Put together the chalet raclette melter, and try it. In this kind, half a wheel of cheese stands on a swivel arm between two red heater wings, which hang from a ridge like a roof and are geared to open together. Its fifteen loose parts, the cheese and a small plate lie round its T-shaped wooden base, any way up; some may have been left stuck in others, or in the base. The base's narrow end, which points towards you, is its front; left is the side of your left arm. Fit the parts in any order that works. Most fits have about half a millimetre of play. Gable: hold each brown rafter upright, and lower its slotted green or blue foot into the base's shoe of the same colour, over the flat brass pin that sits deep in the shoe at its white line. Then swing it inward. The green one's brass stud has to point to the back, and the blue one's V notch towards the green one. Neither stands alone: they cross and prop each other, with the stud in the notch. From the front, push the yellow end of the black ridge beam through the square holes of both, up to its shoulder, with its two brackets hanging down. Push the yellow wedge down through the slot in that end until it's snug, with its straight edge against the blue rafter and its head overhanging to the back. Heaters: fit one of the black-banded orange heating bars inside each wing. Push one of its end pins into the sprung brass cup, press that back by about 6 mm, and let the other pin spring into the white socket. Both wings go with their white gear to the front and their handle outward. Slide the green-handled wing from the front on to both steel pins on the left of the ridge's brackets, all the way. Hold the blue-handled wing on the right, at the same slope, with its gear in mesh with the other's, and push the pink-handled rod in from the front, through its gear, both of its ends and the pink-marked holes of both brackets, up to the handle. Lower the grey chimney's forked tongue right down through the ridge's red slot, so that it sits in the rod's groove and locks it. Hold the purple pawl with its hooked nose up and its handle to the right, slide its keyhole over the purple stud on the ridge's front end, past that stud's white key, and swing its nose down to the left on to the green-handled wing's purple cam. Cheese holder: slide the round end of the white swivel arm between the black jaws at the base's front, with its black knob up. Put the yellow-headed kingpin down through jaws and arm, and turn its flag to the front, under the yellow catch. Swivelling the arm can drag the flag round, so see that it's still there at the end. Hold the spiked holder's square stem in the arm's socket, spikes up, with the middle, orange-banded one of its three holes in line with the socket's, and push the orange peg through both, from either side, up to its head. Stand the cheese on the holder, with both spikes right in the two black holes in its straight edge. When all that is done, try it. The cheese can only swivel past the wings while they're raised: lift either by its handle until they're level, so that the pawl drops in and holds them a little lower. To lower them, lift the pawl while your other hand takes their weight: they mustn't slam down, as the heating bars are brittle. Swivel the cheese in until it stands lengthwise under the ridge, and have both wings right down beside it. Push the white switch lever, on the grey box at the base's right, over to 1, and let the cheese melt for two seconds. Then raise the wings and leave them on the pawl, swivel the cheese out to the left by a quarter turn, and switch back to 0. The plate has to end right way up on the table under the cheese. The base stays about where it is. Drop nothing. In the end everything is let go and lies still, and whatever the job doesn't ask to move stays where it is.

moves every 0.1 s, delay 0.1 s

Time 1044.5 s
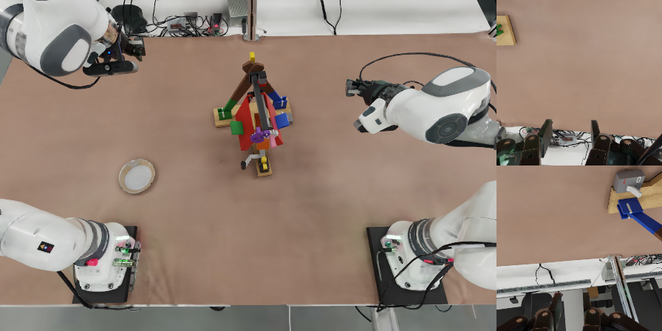C570 R576661382481557580402489484024e656568261 L404649394494590543401501484044e365564258

R529502531497499497500
R526504529497499497500
R521505526497499497500
R520505525497499497500
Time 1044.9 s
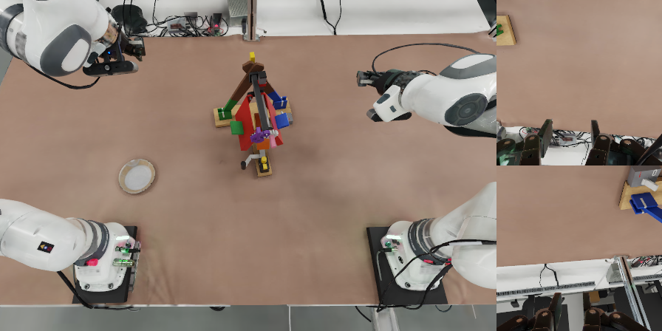C570 R584660389481560578402489484024e655567262 L404649394494590543401501484044e365564258

R519505523497499497500
R517505521497500497500
R514505518498500498500
R513504516
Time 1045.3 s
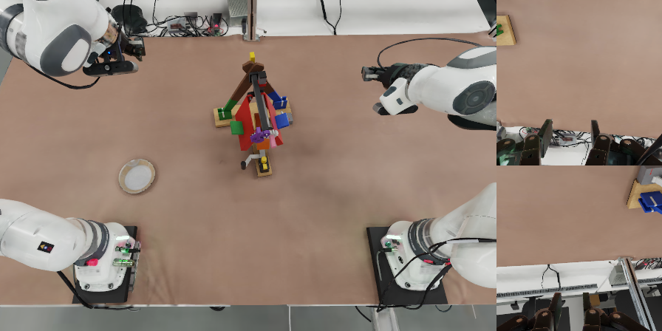C570 R589661393481562576402490483024e653567264 L404649394494590543401501484044e365564258

R512504515498500498500
R513504515
R513504515
R511504514
